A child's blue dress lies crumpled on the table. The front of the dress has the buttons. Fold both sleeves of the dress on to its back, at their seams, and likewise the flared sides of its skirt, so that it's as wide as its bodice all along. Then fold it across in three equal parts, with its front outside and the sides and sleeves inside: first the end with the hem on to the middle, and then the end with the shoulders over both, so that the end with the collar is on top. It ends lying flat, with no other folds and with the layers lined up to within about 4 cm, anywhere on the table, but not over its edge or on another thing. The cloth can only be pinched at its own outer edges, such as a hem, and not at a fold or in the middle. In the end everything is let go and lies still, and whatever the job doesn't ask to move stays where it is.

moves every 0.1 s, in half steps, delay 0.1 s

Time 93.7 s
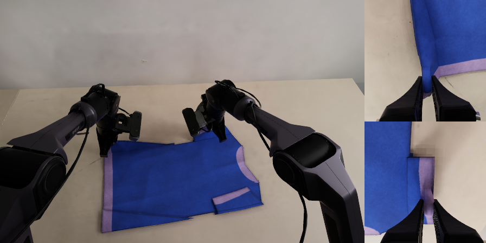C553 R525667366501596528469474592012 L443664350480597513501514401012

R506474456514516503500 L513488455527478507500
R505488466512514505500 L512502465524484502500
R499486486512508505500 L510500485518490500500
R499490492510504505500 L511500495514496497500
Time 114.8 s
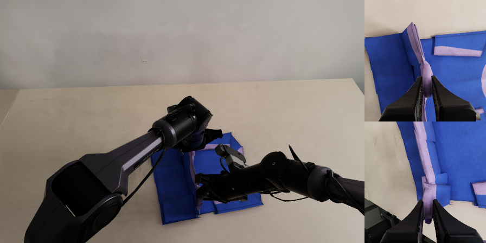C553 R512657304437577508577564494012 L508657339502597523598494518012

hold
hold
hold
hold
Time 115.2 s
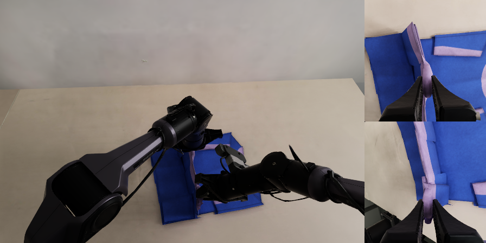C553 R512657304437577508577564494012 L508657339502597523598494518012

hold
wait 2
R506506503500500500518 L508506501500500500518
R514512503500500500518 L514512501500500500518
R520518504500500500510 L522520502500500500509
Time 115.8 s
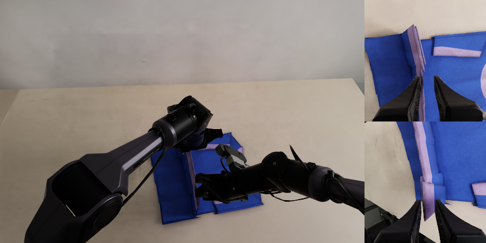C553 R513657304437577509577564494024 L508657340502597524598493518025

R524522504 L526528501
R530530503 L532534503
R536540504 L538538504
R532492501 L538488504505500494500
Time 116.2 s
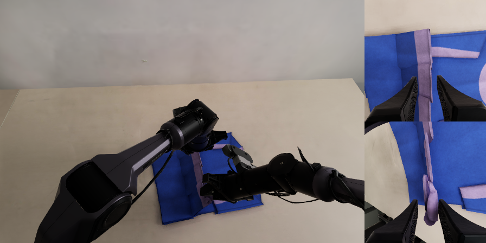C553 R518660306437577511577564494030 L513661340502597524598493518029

R526440499496496502500 L534438503511500489500
R528416501497496494500 L515412495513504487500
R533416507499494486500 L495408489511508489500
R547446517503494470500 L466436475505514494500
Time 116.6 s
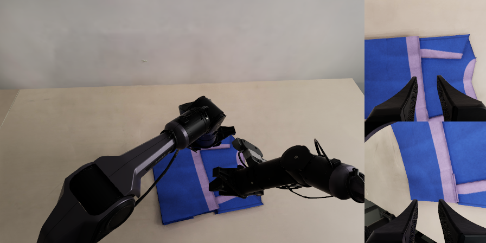C553 R523652307438578510577563495030 L517653341508595529598487517029

R558472524506494460500 L444470460496518500500
R563488528509494455500 L434490455492522501500
R567492531509494453500 L432494459492522499500
R565490531509492451500 L434492461494522499500
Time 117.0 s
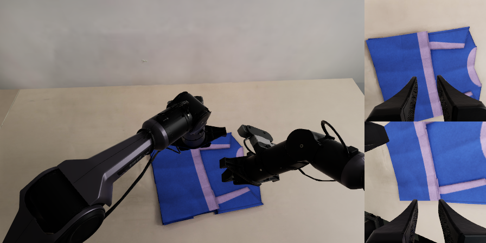C553 R532647311454588511589546500030 L508646335509596527599488508029

R565492533509492451500 L436490459494522499500
R565494533509494451500 L436488459494522499500
R565498533509494451500 L436490457492522497500
R560508544506490462500 L473498447494520497500
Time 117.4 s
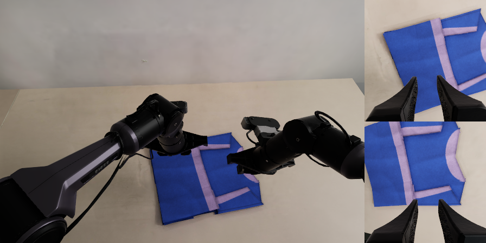C553 R543645316478596516598521507030 L496644328511597521599490497029

R553516558501486474500 L513506435494516497500
R540520558500486482500 L535512435494512497500
R536522558499484488500 L549514431494512497500
R536524560499482490500 L553514429494510497500
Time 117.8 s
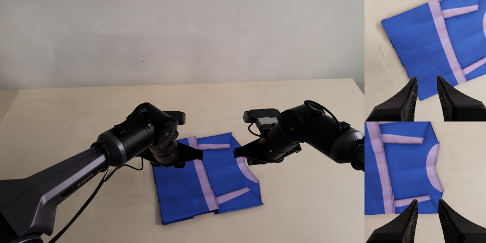C553 R550647324490598516599508514030 L496644318511598517599491488029

R538524564499480490500 L556516425494508497500
R525516549499486494500 L540512446496504498500
R512516545500486496500 L551514469497500494500
R501516546502486496500 L568516485497498492500
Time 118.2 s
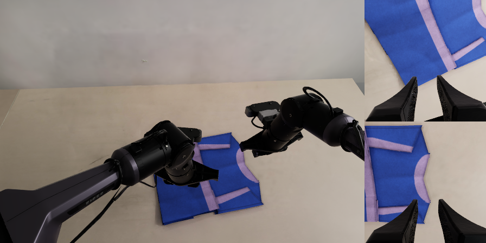C553 R556650332493599514597504523030 L503646308512598514598490484029

R497518546502486498500 L577520492499498490500
R491516545504488498500 L586522501499498488500
R487516545504490500500 L590522509499496486500
R485516545504490500500 L593520515499494486500
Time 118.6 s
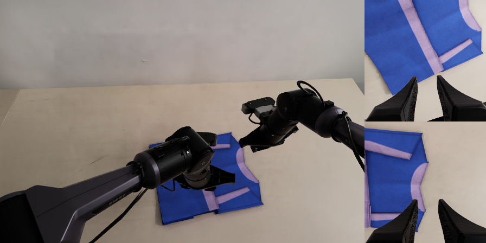C553 R556653338493599514595502530030 L514648308515598514598487485029

R489512533504492500500 L569516511499496488500
R489512533504492500500 L569516511497496488500
R486512537504492502500 L579516512497494488500
R484514543506490503500 L591518515497494486500
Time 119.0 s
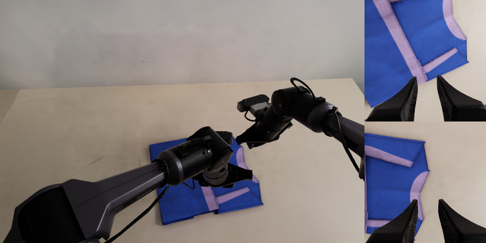C553 R555655343492599515594502535030 L526651311519597514598483487029

R489512533504492500500 L568516507497496488500
R488512535504492500500 L566518505497496490500
R486512537506492501500 L576518508497496488500
R484514539506490501500 L583518510497494488500
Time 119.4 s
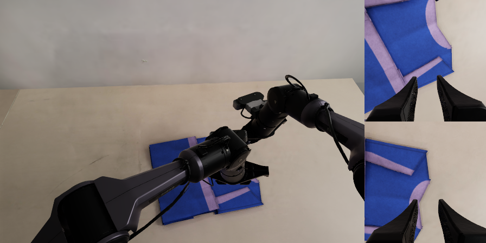C553 R553657347491598516592502540030 L537654313524596515597477490029

R487512533504492500500 L564516504497496492500
R487510531504494502500 L552516501497496494500
R489508527504494502500 L546514501497498494500
R489508525504494502500 L544512500497498494500
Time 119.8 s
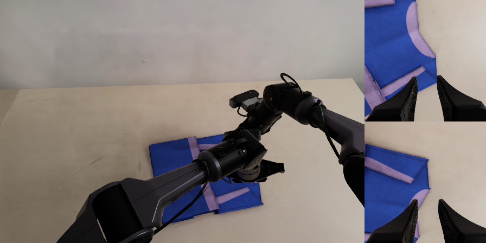C553 R551659351490598516590502544030 L548657316528594516596473492029

R492508523 L536512498496498496500
R492506523 L531512495496498496500
R494506521504498500500 L527510495496498496500
R494504518 L523508494
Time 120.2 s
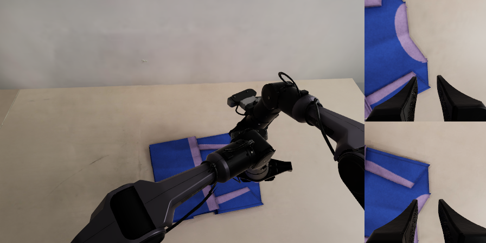C553 R550660353489598517588502547030 L554658317531594517595470493029

R494504516 L521508494
R494504518502498500500 L521508494496500498500
R494506518 L521508494
R495504514 L515506493
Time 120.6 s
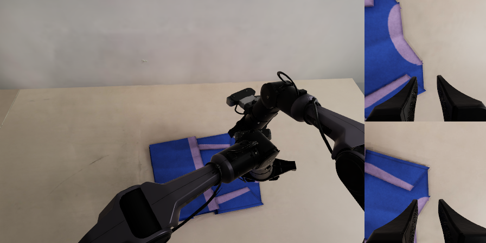C553 R550660355489598517588502548030 L557659318532593517595469494029

R495504510 L509504491
R495502510 L507504491
R497504508 L505502490
R497504506 L505504490
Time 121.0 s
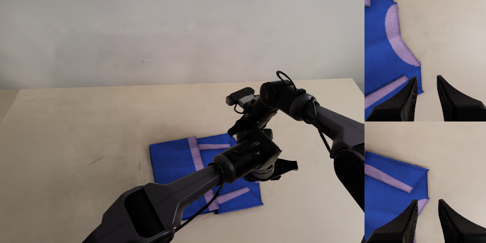C553 R550661355488598518588502548030 L558659318532593517595469494029

R497504506 L505504490
R497504506 L505504490
R497504506 L505504490
R497504506 L505504490
R497504506 L505504490
R497504506 L505504490
R498500504 L505504490
L503502492
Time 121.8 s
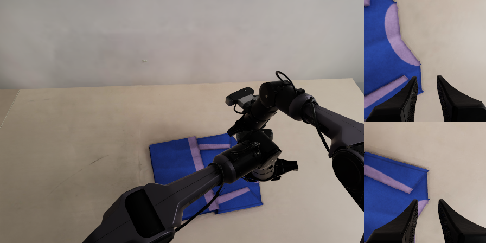C553 R550661356488598518588502548030 L558660318532593517595469494029

L503502494
hold
hold
hold
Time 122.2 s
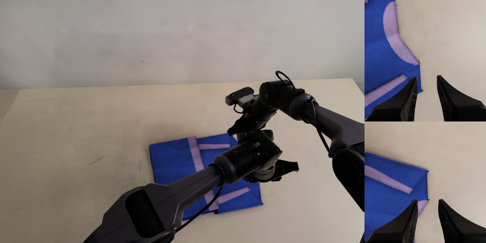C553 R549661356488598518588502548030 L558660317532593516595469494029

hold
hold
hold
hold
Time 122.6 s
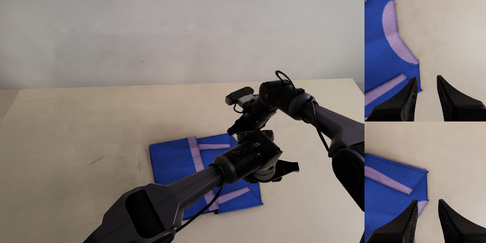C553 R549661356488598518588502548030 L558660317532593516595468494029

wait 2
R498526500508498503500 L502526500498504502500
R498546500511496507500 L504548500498506504500
R498556500515496508500 L506558501499508506500
R500536502512496505500 L506540505502506504500
R504530504508498503500 L507528507
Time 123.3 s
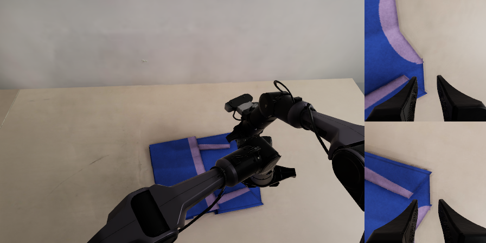C553 R549668356485596522587502549030 L558668316529595513596472493029

R504528502 L509518507504504496500
R506532501 L509518507504504496500
R506526499 L505516507
R506522499 L504516504
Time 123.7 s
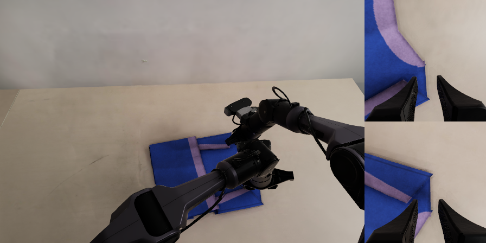C553 R548672356484596524587502550030 L558671316529595513596472492029

R504520498 L504518504
R506522499 L504518504
R504524498 L504520504
R506524499 L504520504
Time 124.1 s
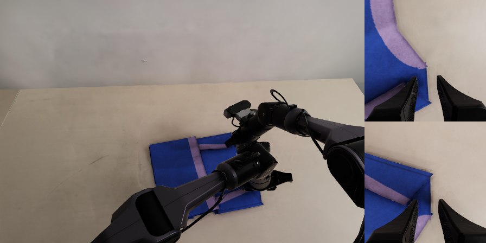C553 R548674356484596524587502550030 L558674316529595513596472492029

R504518496 L504516504
R504512496 L504508504
R504506496 L502504504
R504506498 L502504504
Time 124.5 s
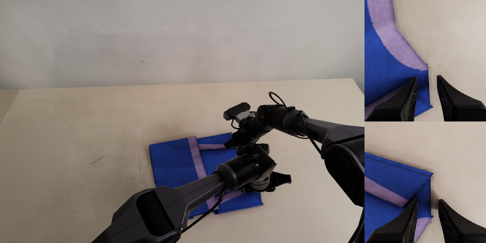C553 R548676356484596524587502550030 L559676316529595513596472492029

R504506498 L502504504
R504504498 L502504504
R504504498 L502504504
R504504498 L502502504
R504504498 L502502504
R504504498 L502502504
R504504496 L502502504
R504504496 L502504504
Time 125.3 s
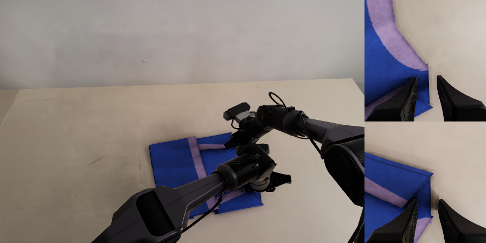C553 R548677356484595525587502550030 L559676316529595513596472492029

R504504496 L502504504
R505504494 L502502504
R503502494 L502504504
R503502494 L502504504
R503502494 L502502504
R503504494 L502502504
R503502494 L502504504
R503502494 L502502504
R503502494 L502502504
R503502494 L502504504
R503502494 L502504504
R503502494 L502502504
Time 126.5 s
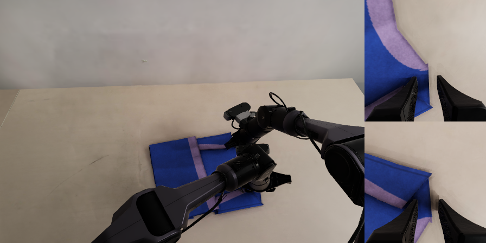C553 R549677356483595525587502550030 L559676316529595513596472492029

R502502496 L502502504
R502502496 L502504504
R502502498 L502504504
R502502498500500500471 L502502504502502498471
R500502498500500500471 L502502504502502498471
R500504498500500500485 L502502504502502498486
R498502500500498500490 L502500504502502498489
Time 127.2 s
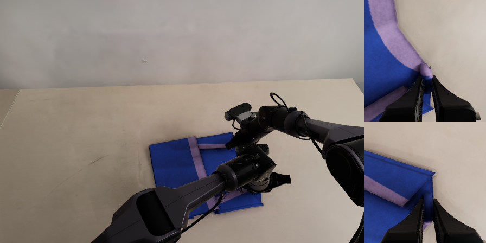C553 R549677356484595525587502550012 L559676316529595513596472492012

R498502500500498500490 L502500504502502498489
R498502498500498500490 L502500504502502498489
L502498504
L502498504
